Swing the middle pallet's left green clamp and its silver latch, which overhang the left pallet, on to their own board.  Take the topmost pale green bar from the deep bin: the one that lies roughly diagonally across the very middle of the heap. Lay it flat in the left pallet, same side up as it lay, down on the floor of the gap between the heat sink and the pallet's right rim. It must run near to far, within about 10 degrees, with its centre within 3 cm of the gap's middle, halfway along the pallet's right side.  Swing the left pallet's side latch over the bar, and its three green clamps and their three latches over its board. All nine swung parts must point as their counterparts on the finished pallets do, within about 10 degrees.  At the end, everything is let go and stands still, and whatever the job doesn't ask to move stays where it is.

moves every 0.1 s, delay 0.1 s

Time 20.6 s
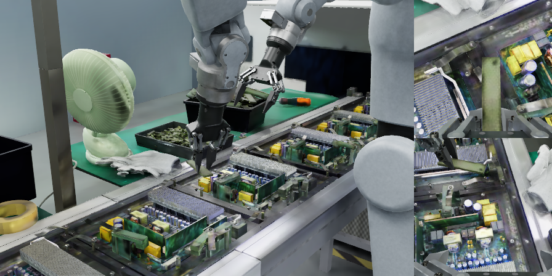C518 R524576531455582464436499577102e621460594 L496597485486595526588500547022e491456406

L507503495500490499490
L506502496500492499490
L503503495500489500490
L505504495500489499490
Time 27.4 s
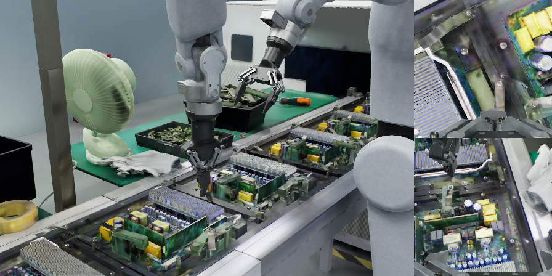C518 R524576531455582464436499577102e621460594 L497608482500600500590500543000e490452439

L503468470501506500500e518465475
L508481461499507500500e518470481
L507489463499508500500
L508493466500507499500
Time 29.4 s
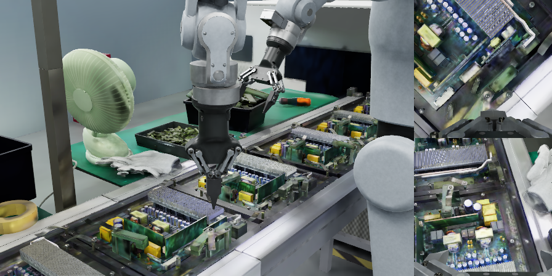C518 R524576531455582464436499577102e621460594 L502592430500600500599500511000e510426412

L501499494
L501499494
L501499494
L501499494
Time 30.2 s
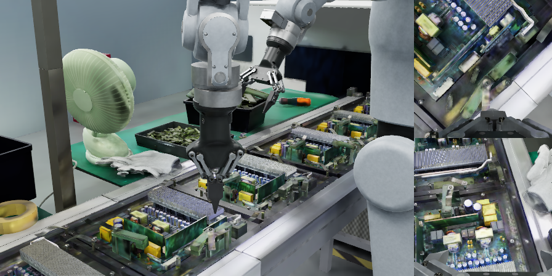C518 R524576531455582464436499577102e621460594 L502592426500600500600500510000e510426412

L507507510
L515514519
L523518525
L523519525
L515512516
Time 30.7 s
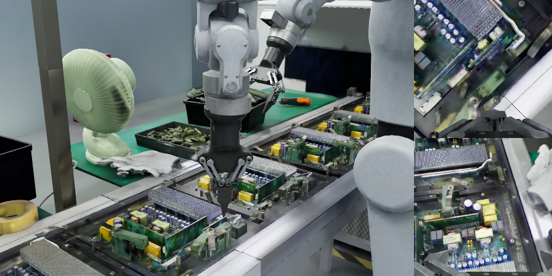C518 R524576531455582464436499577102e621460594 L507597433499600500599501510000e505432412

L508512508
L504515504
L502518503
L500518502e486523492
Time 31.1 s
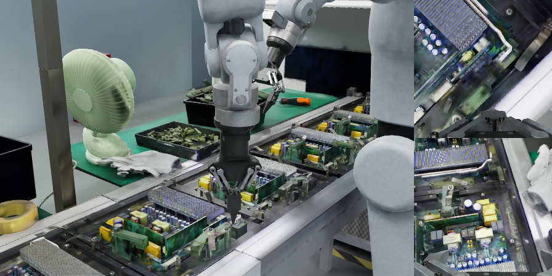C518 R524576531455582464436499577102e621460594 L511603436500600501600500509000e499439412

L495511501e492515492
L491504501
L487501502
L486500501
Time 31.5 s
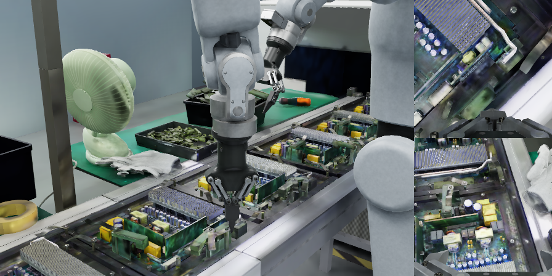C518 R524576531455582464436499577102e621460594 L510607436500600500600500510000e496444410

L483500504
L479499507
L482499511
L488500512
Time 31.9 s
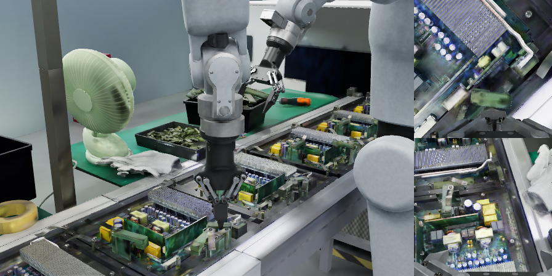C518 R524576531455582464436499577102e621460594 L504607438500600500600500510000e496444411

L494500511
L496500509
L499487502
L499473495
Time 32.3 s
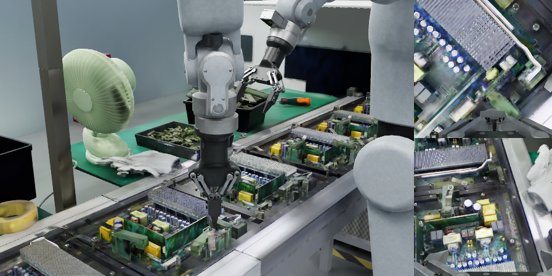C518 R524576531455582464436499577102e621460594 L502606441500600501600500510000e496443412

L507479481
L515492471
L518498473
L514503481
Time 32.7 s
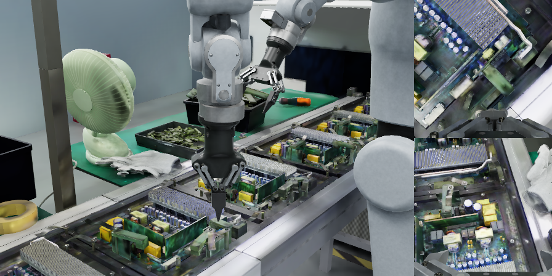C518 R524576531455582464436499577102e621460594 L505600434499600501600501509000e502436409

L510507483
L508513488
L505517495e489520489
L496511503e492515491
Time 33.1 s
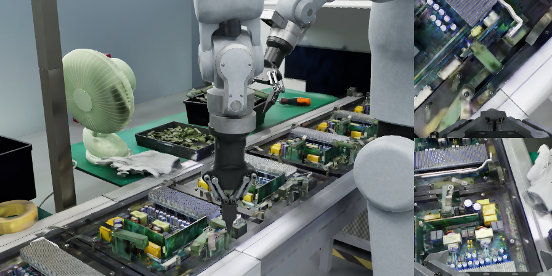C518 R524576531455582464436499577102e621460594 L509604428500600500600500510000e501438407

L489504507
L488500510
L491500511
L492500513
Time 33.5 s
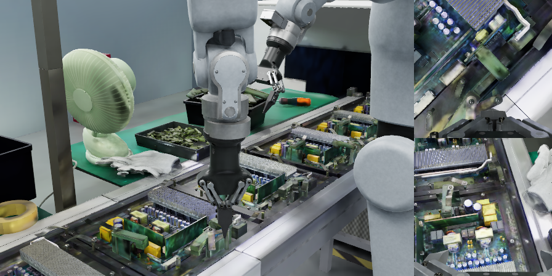C518 R524576531455582464436499577102e621460594 L506606430500600500600500510000e499442405

L494501514
L495501516
L495501516
L495501515
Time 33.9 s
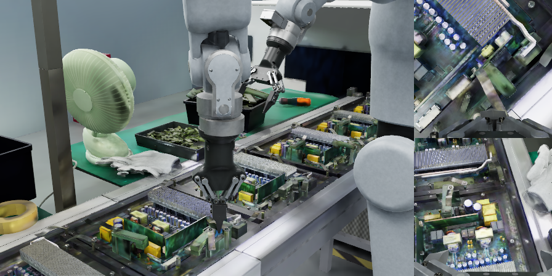C518 R524576531455582464436499577102e621460594 L504606435500600500600500510000e498443406

L496502514
L498501512
L499500510e496500512
L499487502e507485509
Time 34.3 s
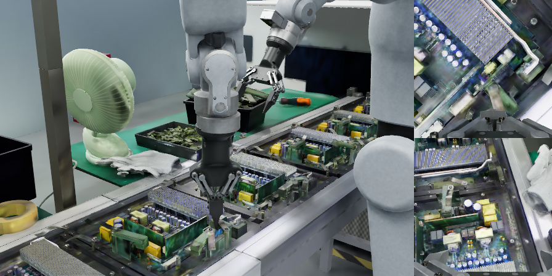C518 R524576531455582464436499577102e621460594 L503606440500600500600500510000e497444407

L498475495
L502481480
L506492468
L508498469
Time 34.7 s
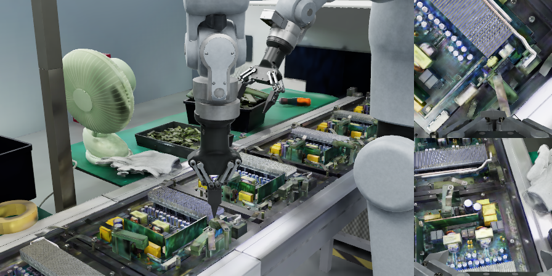C518 R524576531455582464436499577102e621460594 L503600435499600501600501509000e502437408

L505503477
L504508481
L503515487
L501519494
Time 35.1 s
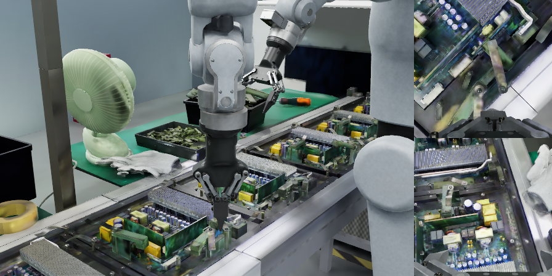C518 R524576531455582464436499577102e621460594 L505602426500600501600500509000e503436406

L490512497
L479504496
L472500501e500502495
L471500506e499504495
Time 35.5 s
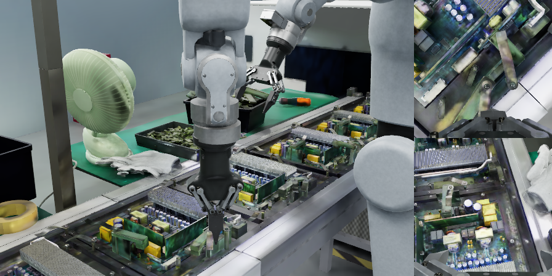C518 R524576531455582464436499577102e621460594 L502606424501600500600499510000e500440405

L475500516
L479500522
L489500522
L494499520
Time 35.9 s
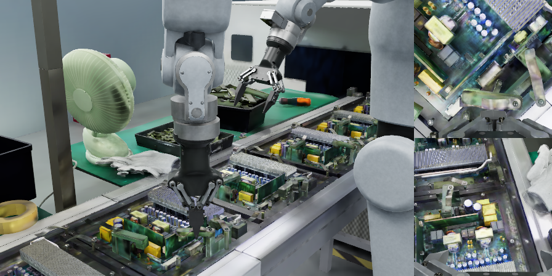C518 R524576531455582464436499577102e621460594 L494606430500600500600500510000e499442404

L499500514
L500500510
L496485503500501500514
L492471499500501500507
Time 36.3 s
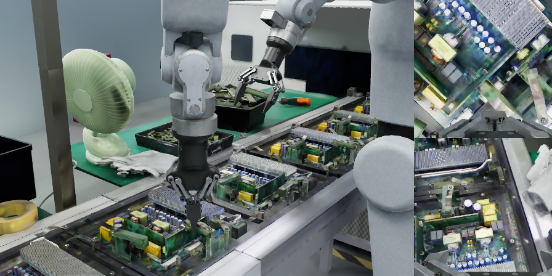C518 R524576531455582464436499577102e621460594 L493605434500600500600500509001e499442406

L482476497500508501513
L478488496500515500508
L470494494500518500521
L464494493499518501517
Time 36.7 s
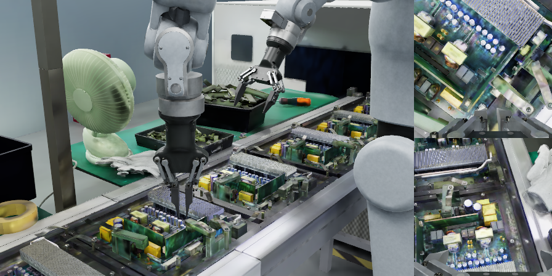C518 R524576531455582464436499577102e621460594 L487597434501600501600499494015e503435408

L463495492499517501526
L463495493500518501518
L463496493500518501526e496505501
L465497493499517501518e495506500
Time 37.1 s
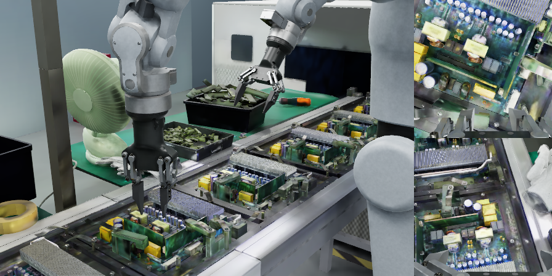C518 R524576531455582464436499577102e621460594 L474595431501600500594499467044e502435412

L477499497500510501511
L480499499501508501518
L482499498500510500516
L479499497500510501511
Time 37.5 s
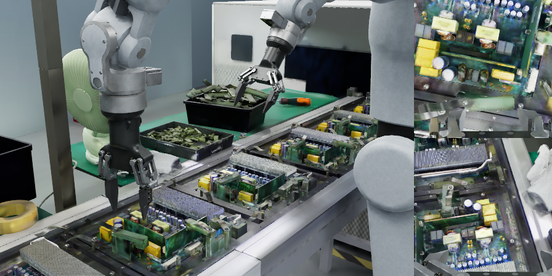C518 R524576531455582464436499577102e621460594 L465595429500600500587500451065e501437412

L484499499500507501500
L487499499500505500512
L490500500500505500512
L490500500500505501509
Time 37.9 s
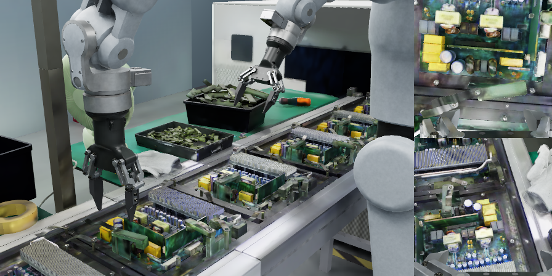C518 R524576531455582464436499577102e621460594 L459594428500600500582500443078e499438413

L492500500500504500500
L492500500501503500500
L492500500501503500500
L493500500500503500500
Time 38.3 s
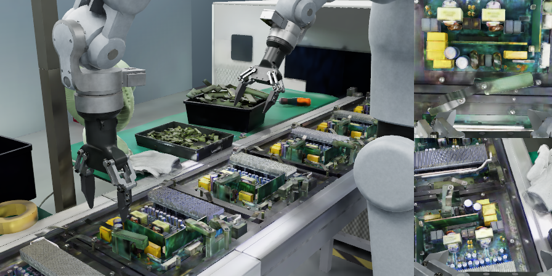C518 R524576531455582464436499577102e621460594 L456594428500600500578500438083e499439414

L494500499
L497500501
hold
hold
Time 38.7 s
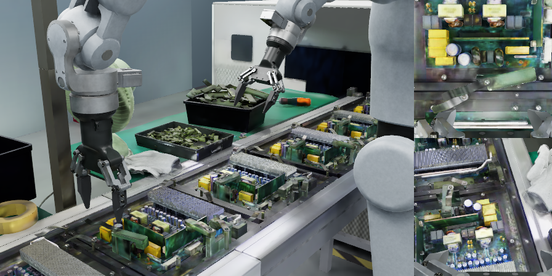C518 R524576531455582464436499577102e621460594 L455594428500600500577500437083e498440414

hold
L498514500
L498528499
L499531498
L498527500
L504515509e494511496
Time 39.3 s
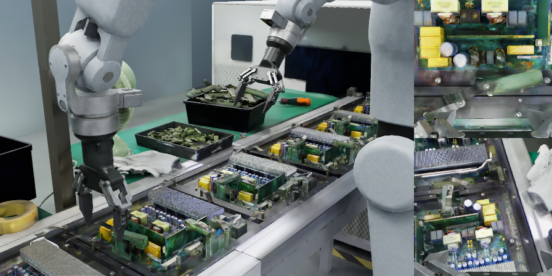C518 R524576531455582464436499577102e621460594 L455604428501600500577500436083e494446414

L513505516e500502496
L518499523
L520499522
L519497520501501500481
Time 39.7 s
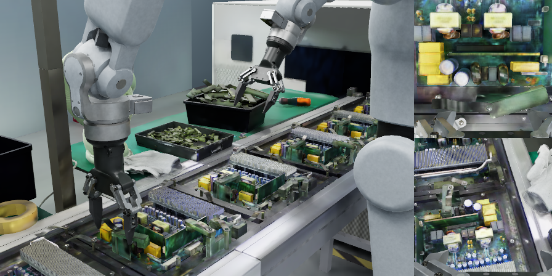C518 R524576531455582464436499577102e621460594 L459607433500600500577500437083e493448414

L518496518501501500481
L516496513500501499466
L513497510500500499475
L510498507500500500464e502499495
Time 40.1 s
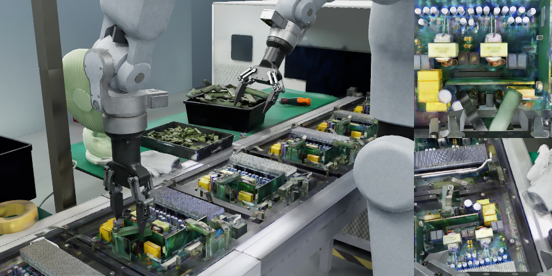C518 R524576531455582464436499577102e621460594 L465606438500600500577500436055e493446416

L509499506501500500475e501500494
L506500504501500500478
L502500502500500500489
L501500501500500500494
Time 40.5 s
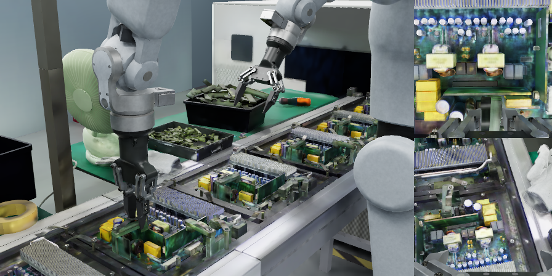C518 R524576531455582464436499577102e621460594 L467605440500600500577500436022e494446415

hold
L500495500500500500512
L500490500500500500512
L501475497500500500520
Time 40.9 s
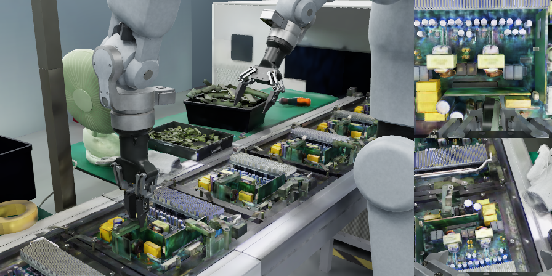C518 R524576531455582464436499577102e621460594 L467604440500600500577500436025e495444414

L502463493500500500514
L504460488500500500531e526472478
L508464483500499500525e527475476
L510468481500499500538
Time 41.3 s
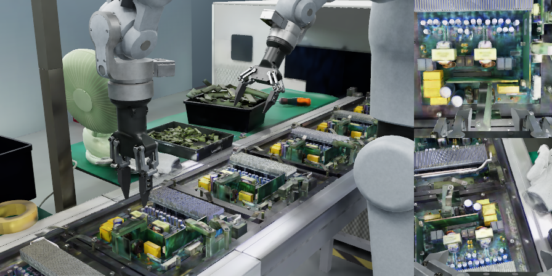C518 R524576531455582464436499577102e621460594 L468590437500600500577500436053e503435410

L510470480500500499526
L509474482500500500534
L507478483500500500522
L506488491500500500514
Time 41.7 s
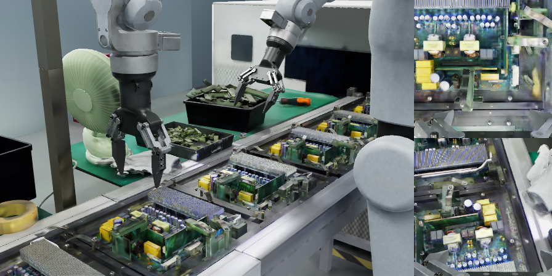C518 R524576531455582464436499577102e621460594 L471579430500600500577500436093e513427404

L502496496e504499494
Le500502495
hold
hold
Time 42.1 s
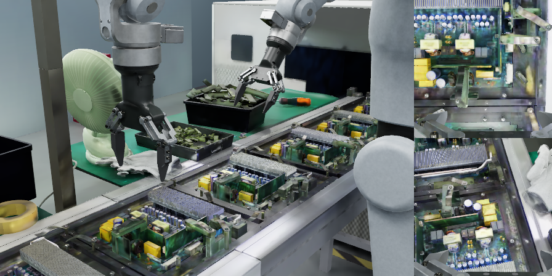C518 R524576531455582464436499577102e621460594 L472577428499600500577501436101e516425402

hold
hold
hold
hold
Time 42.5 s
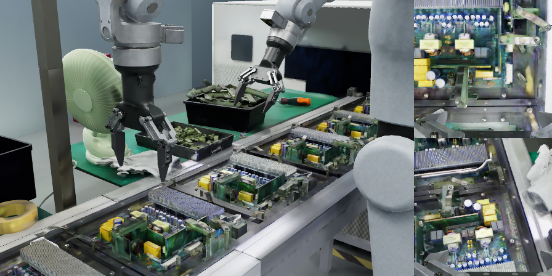C518 R524576531455582464436499577102e621460594 L472577428500600500577501436101e516425402

hold
hold
hold
hold
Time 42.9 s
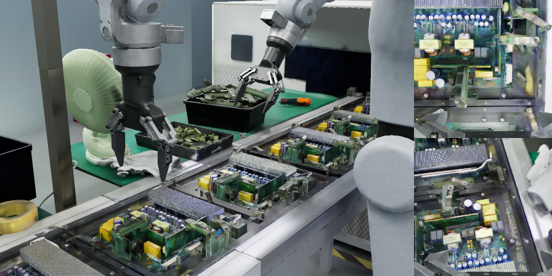C518 R524576531455582464436499577102e621460594 L472577428500600500577501436101e516425402

hold
hold
hold
hold
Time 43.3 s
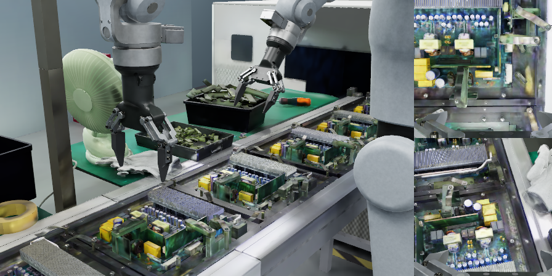C518 R524576531455582464436499577102e621460594 L472577428500600500577501436101e516425402

done
